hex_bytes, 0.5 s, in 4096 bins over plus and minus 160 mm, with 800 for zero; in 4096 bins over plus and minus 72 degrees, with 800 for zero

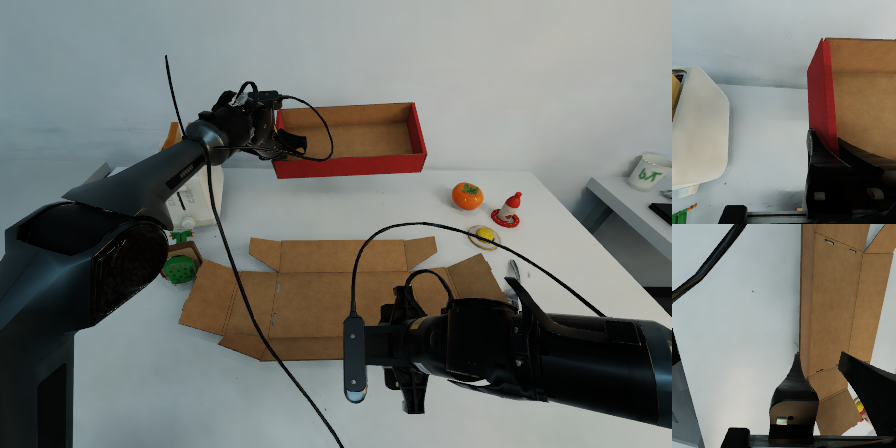R 86 416 187, -15 90 41, -1 -42 91, 50. L -123 316 575, 4 67 74, 100 -7 1, 8. Camera 512, 1 68 73, 100 -2 0

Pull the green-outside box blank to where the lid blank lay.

7737F77378067F880080C800800800800800800FFF
